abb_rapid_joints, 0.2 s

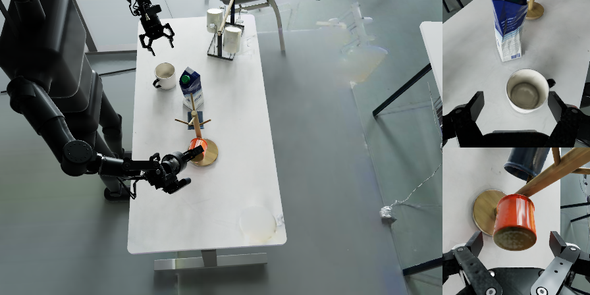R joints 56 -43 15 47 15 37 -33, 472 -286 164, 40 60 -70, 80 14 58, 88. L joints -70 58 22 -95 108 2 -22, 343 217 156, 34 -61 -71, -87 -49 0, 88. Camera 562 -919 1443, 1 46 -89, 100 -3 0
T_ROB_R: MoveAbsJ [55.7,-42.7,14.7,46.7,15.3,36.8,-33.0], vmax, fine, tool0;
T_ROB_R: g_MoveTo 88.1;
T_ROB_L: MoveAbsJ [-70.4,58.0,21.7,-94.6,107.9,1.9,-21.6], vmax, fine, tool0;
T_ROB_L: g_MoveTo 87.7;

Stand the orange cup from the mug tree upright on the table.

T_ROB_R: MoveAbsJ [55.9,-41.5,14.5,45.5,14.8,36.9,-33.0], vmax, fine, tool0;
T_ROB_R: g_MoveTo 88.8;
T_ROB_L: g_MoveTo 88.8;
